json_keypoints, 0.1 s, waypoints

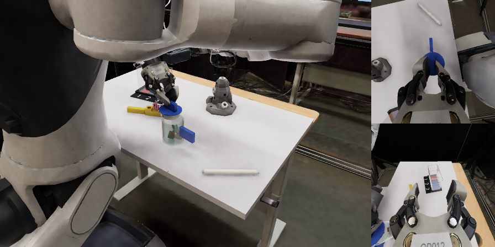R 473 25 213, 4 96 -26, 100 -4 1, 71. L 280 -75 125, -12 -66 -74, -99 17 1, 12. Camera -253 -539 490, 67 52 -53, 61 -79 0
{"right": {"points": [468.1, -90.3, 244.7, 427.2, 27.1, 212.4, 518.5, 23.7, 213.7]}, "left": {"points": [294.1, 3.7, 214.0, 263.6, -72.5, 124.9, 295.6, -78.0, 124.6]}}

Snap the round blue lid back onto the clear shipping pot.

{"right": {"points": [468.5, -90.6, 244.9, 427.0, 26.9, 213.1, 519.4, 23.4, 214.1]}, "left": {"points": [294.8, 0.6, 214.2, 271.8, -77.9, 125.8, 291.6, -81.0, 125.7]}}
